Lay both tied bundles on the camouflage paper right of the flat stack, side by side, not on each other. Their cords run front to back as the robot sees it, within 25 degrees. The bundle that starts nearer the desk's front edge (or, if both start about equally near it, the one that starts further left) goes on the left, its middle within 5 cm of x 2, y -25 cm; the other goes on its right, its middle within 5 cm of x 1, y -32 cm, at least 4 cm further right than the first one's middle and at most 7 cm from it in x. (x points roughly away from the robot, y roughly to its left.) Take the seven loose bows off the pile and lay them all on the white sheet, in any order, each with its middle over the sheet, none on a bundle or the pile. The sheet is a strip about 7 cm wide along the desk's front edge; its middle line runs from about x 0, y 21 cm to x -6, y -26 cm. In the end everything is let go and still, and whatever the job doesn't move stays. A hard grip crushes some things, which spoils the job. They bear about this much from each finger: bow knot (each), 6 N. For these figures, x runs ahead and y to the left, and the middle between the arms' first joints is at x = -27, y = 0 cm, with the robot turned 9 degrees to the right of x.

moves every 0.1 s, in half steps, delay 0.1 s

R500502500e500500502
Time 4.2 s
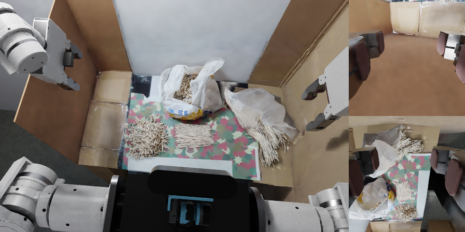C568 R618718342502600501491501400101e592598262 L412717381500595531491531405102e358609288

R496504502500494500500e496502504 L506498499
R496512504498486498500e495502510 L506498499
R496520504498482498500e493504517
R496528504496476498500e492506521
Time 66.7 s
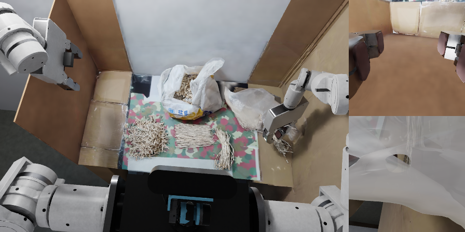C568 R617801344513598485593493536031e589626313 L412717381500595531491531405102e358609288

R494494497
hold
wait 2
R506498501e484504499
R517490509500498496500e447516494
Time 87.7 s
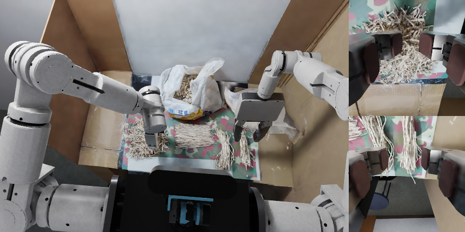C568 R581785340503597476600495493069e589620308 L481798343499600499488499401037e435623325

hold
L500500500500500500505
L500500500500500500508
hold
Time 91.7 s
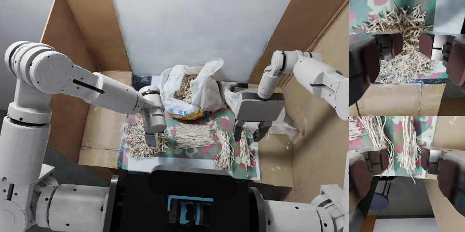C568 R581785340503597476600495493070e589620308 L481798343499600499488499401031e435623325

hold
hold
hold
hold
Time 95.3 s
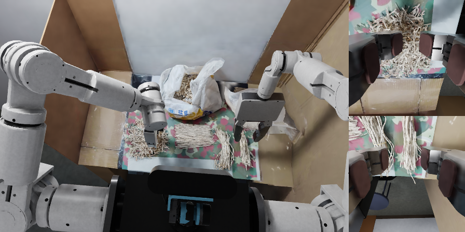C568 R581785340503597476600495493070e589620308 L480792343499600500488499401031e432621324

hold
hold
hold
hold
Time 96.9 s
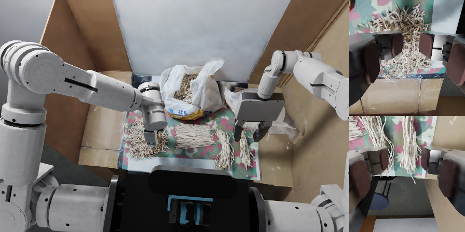C568 R581785340503597476600495493070e589620308 L480792343499600500488499401031e432621324

hold
hold
hold
hold
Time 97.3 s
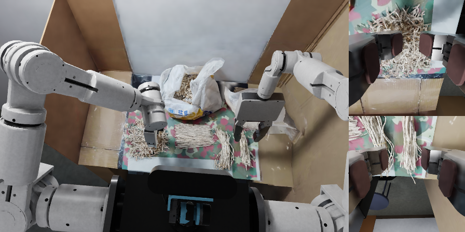C568 R581785340503597476600495493069e589620308 L480792343499600500488499401031e432621324

hold
hold
hold
hold
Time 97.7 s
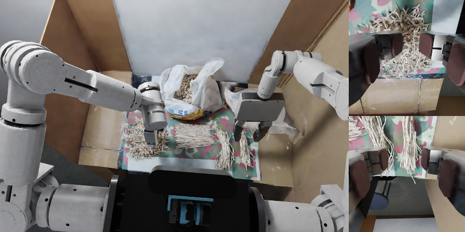C568 R581785340503597476600495493070e589620308 L480792343499600500488499401031e432621324

hold
hold
hold
hold
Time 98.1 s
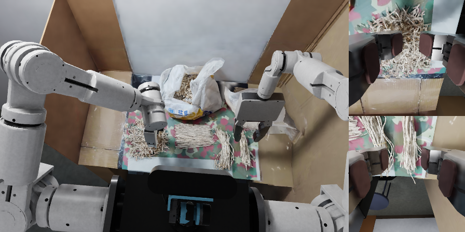C568 R581785340503597476600495493070e589620308 L480792343499600500488499401031e432621324

hold
hold
hold
hold
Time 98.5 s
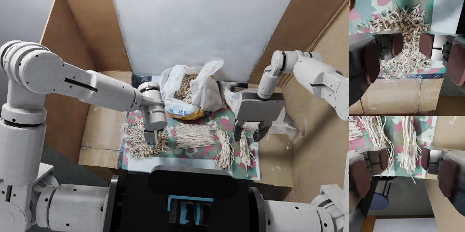C568 R581785340503597476600495493069e589620308 L480792343499600500488499401031e432621324

hold
hold
hold
hold
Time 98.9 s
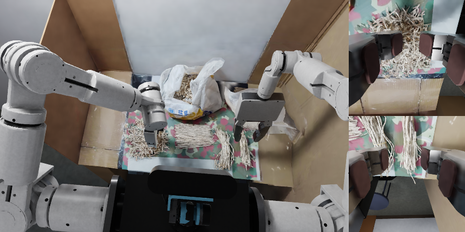C568 R581785340503597476600495493070e589620308 L480792343499600500488499401031e432621324

hold
L500496500
L500494500
L500488500
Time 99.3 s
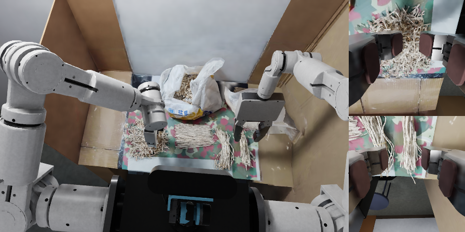C568 R581785340503597476600495493069e589620308 L480791343499600500488499401031e432620324

L500482500
L502484498
L504488498
L514494481496506494500
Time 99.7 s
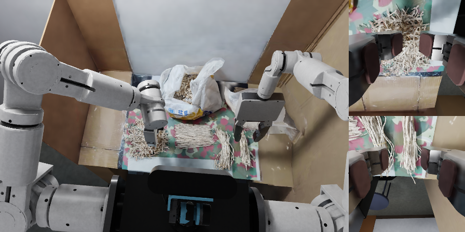C568 R581785340503597476600495493070e589620308 L481788342499600499487499401031e429619324

L525498462491510491500
L535500443487514489500
L542502432483516485500
L546502428481516486500
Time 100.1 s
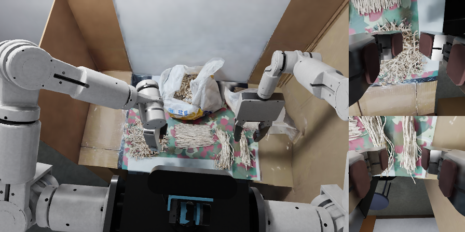C568 R581785340503597476600495493070e589620308 L489788331508599489475491403031e426622328

L546502428483516485500e490522525
L543514436485516487500e506522520
L534526447487514489500
L521548464491508493500
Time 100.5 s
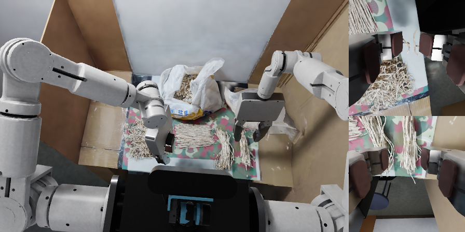C568 R581785340503597476600495493070e589620308 L497790319515596478465484408031e425627333

L509564483
L499572492e547532508
L498572496e549534506
L496568500
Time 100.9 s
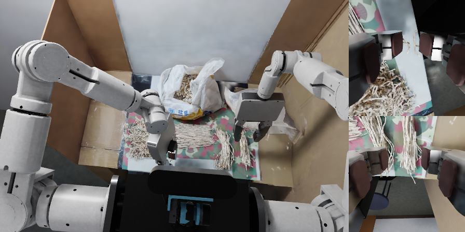C568 R581785340503597476600495493069e589620308 L498804317516596477463484408031e431634337

L498564496
L498544496
L498524498
L500508498498500500511
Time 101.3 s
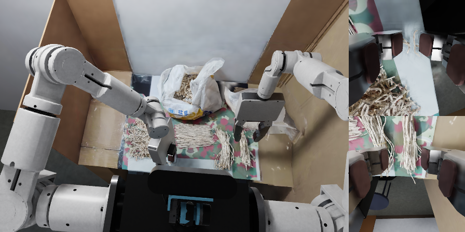C568 R581785340503597476600495493070e589620308 L498813317516596476464483408031e436640338

L500500498498500500511e513494491
L500498500500500500509e515488485
L500496504502500500514
hold
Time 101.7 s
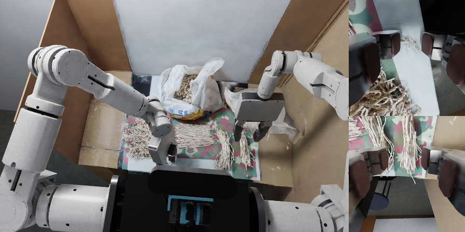C568 R581785340503597476600495493070e589620308 L498813317516596476463483409045e437640338

L500500498500500500507
hold
hold
L500500500500500500506
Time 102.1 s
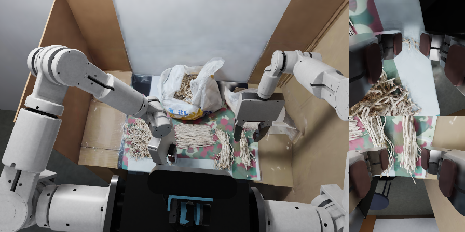C568 R581785340503597476600495493070e589620308 L498813317516596476463483409048e437639337

hold
hold
L500500500500500500506
hold
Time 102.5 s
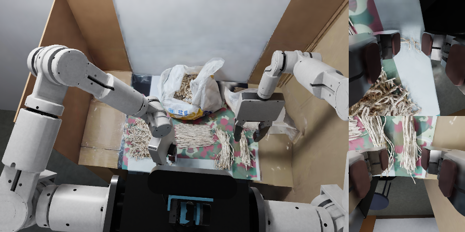C568 R581785340503597476600495493069e589620308 L498813317516596476463483409048e437639337

hold
L500500500500500500509
hold
hold
